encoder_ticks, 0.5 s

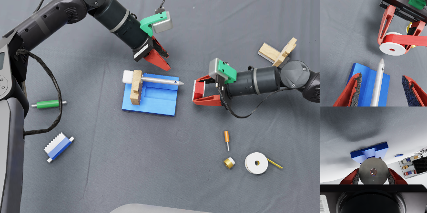R joints 14 150 -97 41 -39 -60, 446 -36 71, -9 87 -48, -96 6 28, 54. L joints -25 167 -132 -44 73 46, 501 60 123, -32 -71 -62, -80 -15 58, 46. Camera 206 41 921, 22 2 -97, 9 -100 0
2208,3753,940,2514,1603,1362,54,1759,3946,547,1549,2873,2570,46

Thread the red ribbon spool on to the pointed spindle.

2203,3765,926,2524,1619,1322,13,1759,3946,547,1549,2873,2570,46
